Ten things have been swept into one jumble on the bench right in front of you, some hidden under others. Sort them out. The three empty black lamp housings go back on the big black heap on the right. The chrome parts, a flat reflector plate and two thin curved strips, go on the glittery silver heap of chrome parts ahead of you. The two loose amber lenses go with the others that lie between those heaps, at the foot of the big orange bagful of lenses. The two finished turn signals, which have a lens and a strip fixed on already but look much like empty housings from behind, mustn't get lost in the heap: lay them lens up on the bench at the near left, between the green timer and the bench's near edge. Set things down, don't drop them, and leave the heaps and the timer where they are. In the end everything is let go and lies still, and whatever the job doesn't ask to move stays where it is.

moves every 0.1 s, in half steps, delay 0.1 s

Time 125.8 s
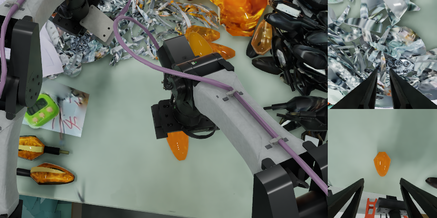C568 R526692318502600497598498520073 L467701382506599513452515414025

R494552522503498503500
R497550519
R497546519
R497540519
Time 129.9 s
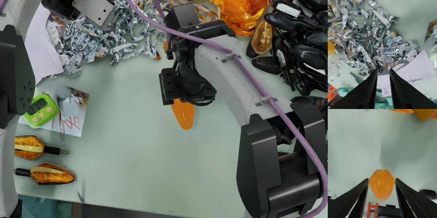C568 R527691336501600499599499517054 L466679377506599513452514414025

R518502580496504499490 L499486492
R518502580497504500490 L500484494
R518504574496504499490 L498486496
R517514563496504499490 L498486496
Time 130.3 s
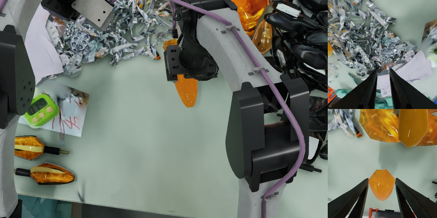C568 R530693352501600499599500513054 L466679377506599512452514413025

R513522549494504498490 L500486497
R511524536493504499490 L500492497
R507518522496504499490
R505516512496504499490 L500506497
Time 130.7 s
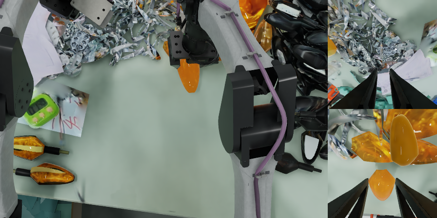C568 R532698360501600497599499511054 L466676377506599514452516414025

R503516503497504500490 L500508497
R502518504497506500490 L498506499
R500520506500506500490 L498504499
R500520506500506500490
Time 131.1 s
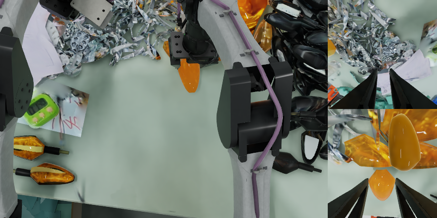C568 R532701360501600496599499510054 L466677376506599514452515414025

R500520506500506500490
R500524503497508500490
R502526501497508500490
R501520498497506500490
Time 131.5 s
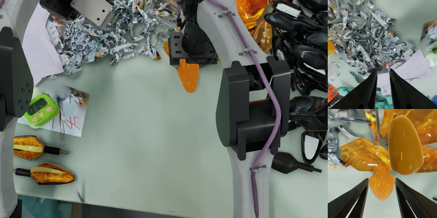C568 R532703361501600496600499509054 L466677376506599514452515414025

R500510500
R501506498
R500506497
R500506497
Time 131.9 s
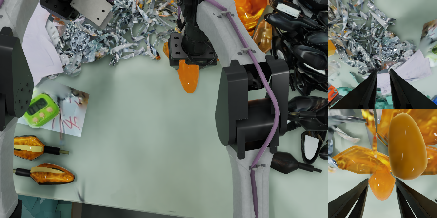C568 R532704361501600496600499508054 L466677376506599514452515414025

R500506497
R500506497
R501506496
R501506496
R500504497
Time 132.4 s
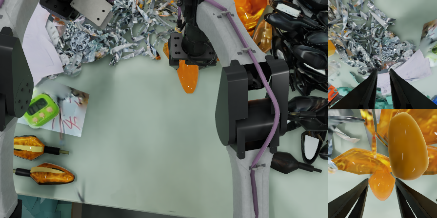C568 R532704361501600495600499507054 L466677376506599514452515414025

hold
hold
hold
R500500500500500500516
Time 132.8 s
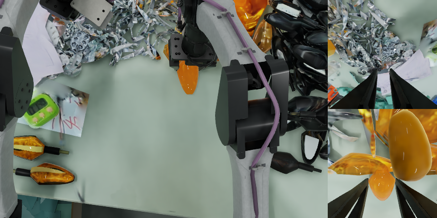C568 R532705361501600495600499506054 L466677376506599514452515414025

R500500500500500500516
R500500500500500500512
hold
hold
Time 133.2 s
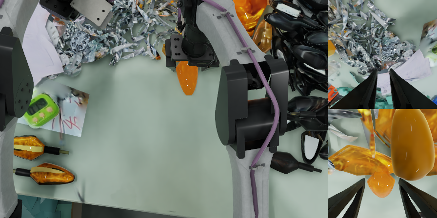C568 R532705361501600495600499506068 L466677376506599514452515414025

hold
R500470500
R500442500
R504408493
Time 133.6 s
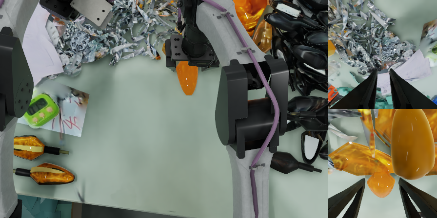C568 R532704360501600494600499506068 L466677376506599514452515414025

R506380484506500500500
R513366461507500501500
R518346446510500501500
R514374459511500502500
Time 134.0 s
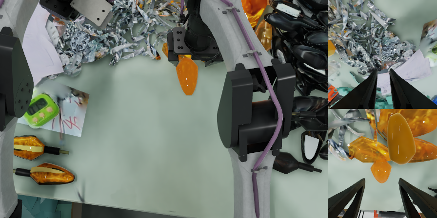C568 R533690358501600495600499506068 L466677376506599514452515414025

R511418472507500501500
R507466482
R505488486
R504488490
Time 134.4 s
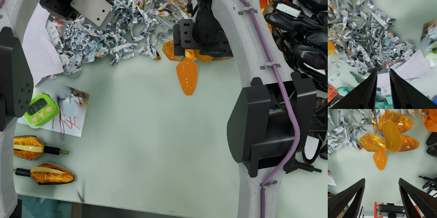C568 R534681355500600499600500506068 L466677376506599514452515414025

R502488491
R502488494
R503488497
R501488498
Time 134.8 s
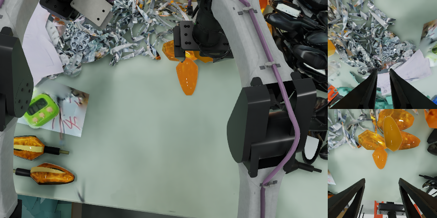C568 R534681354500600497600500506068 L466677376506599514452515414025

R502488501
R502488501
R500490503
R500492503
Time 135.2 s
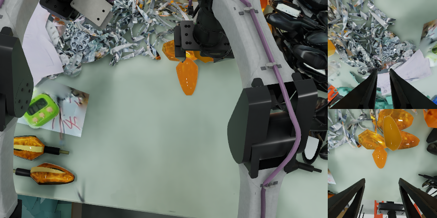C568 R535680354500600498600500506068 L466677376506599514452515414025

hold
hold
hold
hold
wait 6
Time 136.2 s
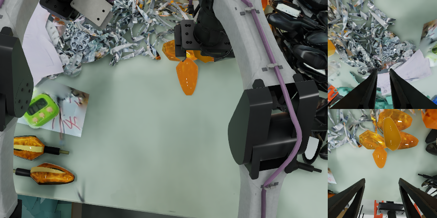C568 R535679354500600499600500506068 L466677376506599514452515414025

hold
hold
hold
